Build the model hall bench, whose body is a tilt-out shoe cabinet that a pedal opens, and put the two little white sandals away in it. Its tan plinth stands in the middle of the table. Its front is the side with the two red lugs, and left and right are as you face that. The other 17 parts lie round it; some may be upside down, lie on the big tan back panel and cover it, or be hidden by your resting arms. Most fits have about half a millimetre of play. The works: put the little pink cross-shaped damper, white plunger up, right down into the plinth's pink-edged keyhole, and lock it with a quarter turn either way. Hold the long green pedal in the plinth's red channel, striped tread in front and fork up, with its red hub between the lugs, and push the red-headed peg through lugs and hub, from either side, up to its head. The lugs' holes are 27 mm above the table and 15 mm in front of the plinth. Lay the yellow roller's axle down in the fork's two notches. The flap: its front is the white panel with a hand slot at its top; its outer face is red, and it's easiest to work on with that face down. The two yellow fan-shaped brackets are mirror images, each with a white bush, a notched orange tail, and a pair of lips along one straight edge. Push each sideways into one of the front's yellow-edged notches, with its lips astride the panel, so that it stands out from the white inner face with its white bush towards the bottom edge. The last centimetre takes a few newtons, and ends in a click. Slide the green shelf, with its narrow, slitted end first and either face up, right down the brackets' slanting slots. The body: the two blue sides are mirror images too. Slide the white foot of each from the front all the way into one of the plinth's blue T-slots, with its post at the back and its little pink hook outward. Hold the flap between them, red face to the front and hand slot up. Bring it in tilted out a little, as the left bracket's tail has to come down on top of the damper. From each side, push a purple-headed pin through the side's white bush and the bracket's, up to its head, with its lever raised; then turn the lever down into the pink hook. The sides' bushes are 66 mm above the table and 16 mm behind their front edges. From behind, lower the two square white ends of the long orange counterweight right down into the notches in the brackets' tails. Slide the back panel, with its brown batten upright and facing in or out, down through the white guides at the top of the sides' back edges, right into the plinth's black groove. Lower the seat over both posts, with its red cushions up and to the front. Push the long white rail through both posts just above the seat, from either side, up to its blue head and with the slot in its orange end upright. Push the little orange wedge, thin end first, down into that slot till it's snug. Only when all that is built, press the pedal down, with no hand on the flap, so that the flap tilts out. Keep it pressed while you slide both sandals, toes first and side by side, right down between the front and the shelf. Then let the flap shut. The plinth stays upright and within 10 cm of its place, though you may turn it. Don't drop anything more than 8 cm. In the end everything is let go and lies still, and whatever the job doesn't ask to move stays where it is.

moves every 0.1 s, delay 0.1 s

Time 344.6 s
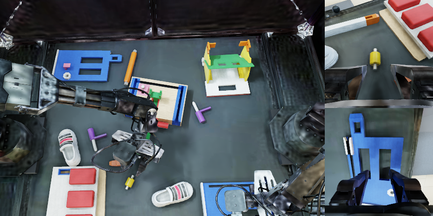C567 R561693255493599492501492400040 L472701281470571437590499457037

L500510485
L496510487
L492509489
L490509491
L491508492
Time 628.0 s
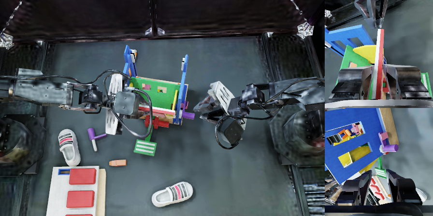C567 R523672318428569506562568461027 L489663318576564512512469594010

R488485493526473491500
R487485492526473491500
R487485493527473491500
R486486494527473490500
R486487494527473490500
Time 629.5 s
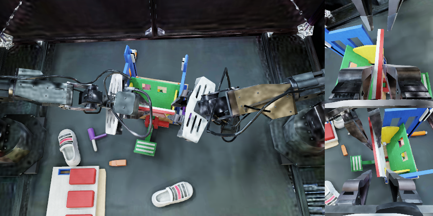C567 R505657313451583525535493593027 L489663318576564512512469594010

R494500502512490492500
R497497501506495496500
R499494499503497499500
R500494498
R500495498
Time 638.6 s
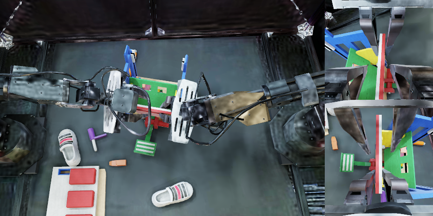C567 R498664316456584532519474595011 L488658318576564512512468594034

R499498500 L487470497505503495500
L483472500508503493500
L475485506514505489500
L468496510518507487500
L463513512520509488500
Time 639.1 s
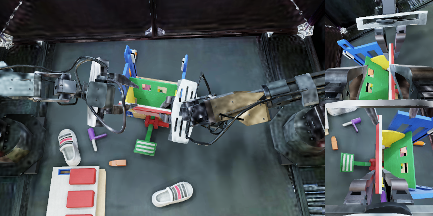C567 R498664316456584532519474595011 L483645319582555515511458590034

L460527514520510490500
L459540513518511494500
L463542511515510496500
L472536505509509500500
L471542503506510505500
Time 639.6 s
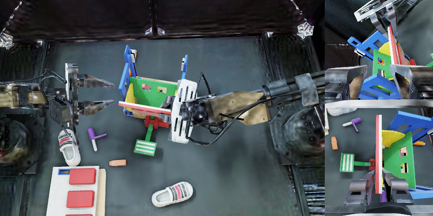C567 R498664316456584532519474595011 L466652324593534515514430570034

L467549502507512508500
L464557502503512512500
L464560501498512515500
L467557500491512519500
L469554500487513521500
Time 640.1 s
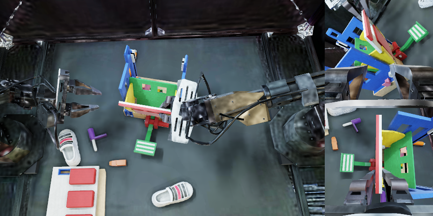C567 R498664316456584532519474595011 L453668326590543502533428561034

L471552497481515523500
L473547496477516524500
L477541494476518523500
L480537493476519521500
L484533491477522520500
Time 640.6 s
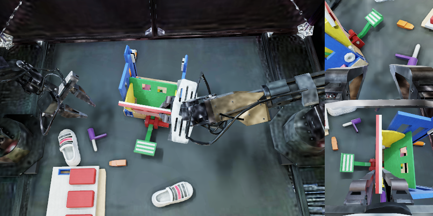C567 R498664316456584532519474595011 L442686326572564471563458565034

L486531488478524520500
L489528488481525518500
L490526486484526517500
L493520487488521513500
L494514490492515509500
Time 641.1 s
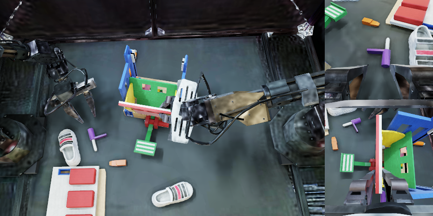C567 R498664316456584532519474595011 L437698324537565433590495544034

L496508495496507505500
L499502498498502502500
L498501497
L497502495
L498502495
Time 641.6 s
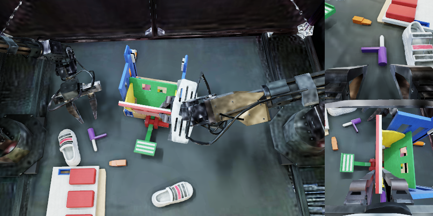C567 R498664316456584532519474595011 L437701323524563427595502533034

L498502495
L498502494
L497502494
L497502495
L497502494
L497502494
L497502494498500502500
L498502494
L498502494
L497502495
L497503494
L497502495
L497502494
L497502494
L497502494
L498502495
L497502494
L498502494
L497502495
L498502494
L498502494
L497502494
L496507486496500503500
L494512479495500504500
L496517472495500504500
L497517471496500503500
L497515475497501503500
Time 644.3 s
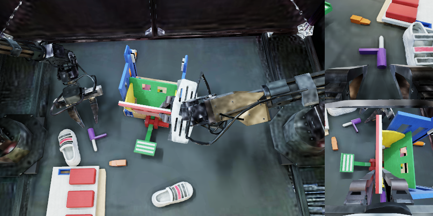C567 R498664316456584532519474595011 L437704320524563426594504533034

L496513478497500503500
L496511480497500502500
L495510481497500502500
L494507484497500503500
L494506486497500503500
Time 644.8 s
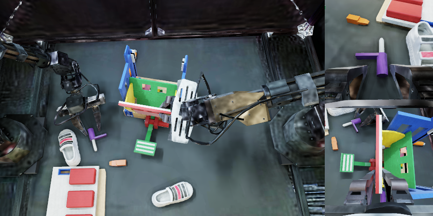C567 R498664316456584532519474595011 L439708315523563426594503533034

L494506487496500503500
L494504489497500502500
L495502492
L496502495499500501500
L497502496
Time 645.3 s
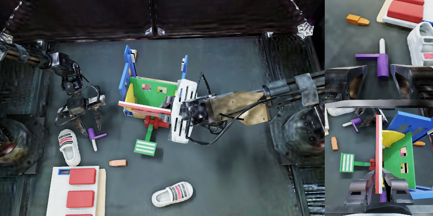C567 R498664316456584532519474595011 L440708314524563426594503533034

L497502495
L496502495
L497502494
L497502495
L496501495
L496501495
L496501495
L496502495
L496502495
L497501496
L497501496
L496502495
L496501495
L496501495
L496501495
L496502495
L497502495
L496502495
L496501495
L496502495
L496501495
L496502496
L496502495
L496501496
L496501495
L494503493498500503500
L491503491497500504500
L490504491497500504500
L493503493497500503500
L495502495498501502500
L496501497
L497500497500501501500
L498500498
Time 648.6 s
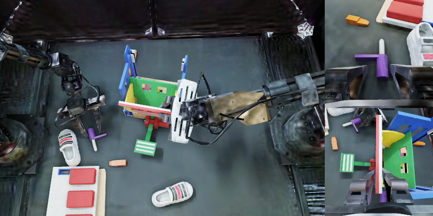C567 R498664316456584532519474595011 L439708314524562425594503533035

L498501498
L498500498
L498501498
L498500498
L498500498
L498501498
L498500498
L498500498
L498501498
L498501498
L498501498
L498500498
L498501498
L498501498
L498501498
L498500498
L498501498
L498501498
L498500498
L498501498
L498501498
L498500498
L498500498
L498501498
L498501498499500501465
L499500498499500501465
L498501498499500501479
L498500498499500501484
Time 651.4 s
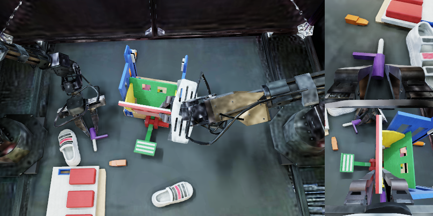C567 R498664316456584532519474595011 L439708314523563426595503532017

L499500497499500501484
L499500498499500501484
L498500498
L498500498
L498500498
L498500498
L498500498
L498500498
L499500498
L499501498
L499501498
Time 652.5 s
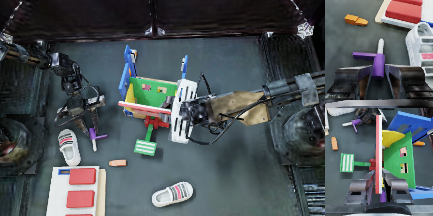C567 R498664316456584532519474595011 L439708314523562425595504532017

hold
hold
L499501498
L499500498
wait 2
L497497497499499501490
L494494495498499502490
L495484498498496500490
L498474502499492497490
L501471511500481491490
L503472519501472487490
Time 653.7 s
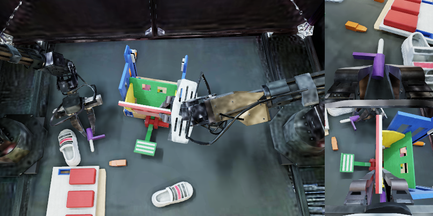C567 R498664316456584532519474595011 L438703313528560425592505538017

L504475526503466483490
L504476530506463482490
L504477532509462482490
L504477536512462483490
L504477540515464483490
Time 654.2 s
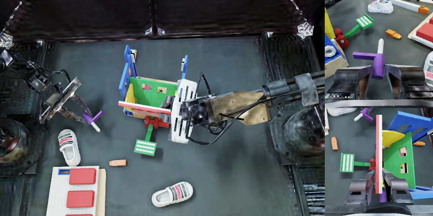C567 R498664316456584532519474595011 L439693322569553451565482574017

L503477545518465484490
L505478550519467486490
L506480551518469488490
L512493543513476494490
L517503533509482499490
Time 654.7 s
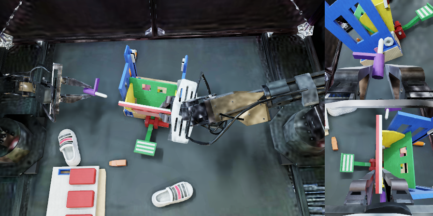C567 R498664316456584532519474595011 L442682344592538511513445583017

L517521505504491505490
L515531486501496509490
L510532473500500511490
L507530470501502511490
L503521478501502508490
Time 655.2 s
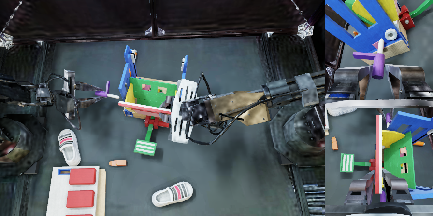C567 R498664316456584532519474595011 L449690343587544522510440579017

L500515485500501506490
L501505498500498502490
L504497504501499499490
L503496505
L503496504
